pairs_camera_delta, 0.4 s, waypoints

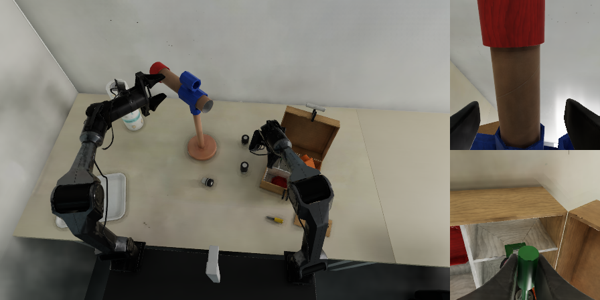R 214 13 1033, 31 33 89, 36 -91 22, 15. L -214 -208 862, 68 -52 52, 13 -61 -78, 73. Camera 1021, 1 -48 -88

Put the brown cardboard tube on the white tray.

R: position x=-1 y=+13 z=+21 rotation rx=-2.8 ry=+0.3 rz=-0.6 grip=-15 | L: rotation rx=+0.1 ry=-0.1 rz=+0.1 grip=+1
